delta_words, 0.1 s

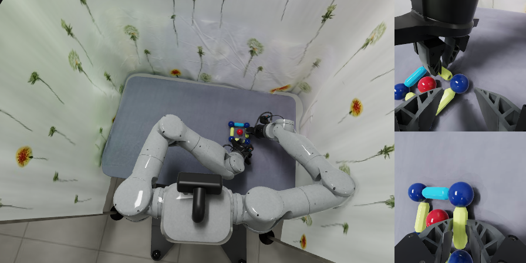R 283 1194 380, -43 86 26, 89 46 -3, 19. L 263 1168 309, 45 68 58, 58 27 -77, 43. Camera 1216, 1 95 31, 100 -1 0

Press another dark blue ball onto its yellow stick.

R right 0 tipaway 0 close 13 L right 7 down 13 away 9 tipaway 0 close 1
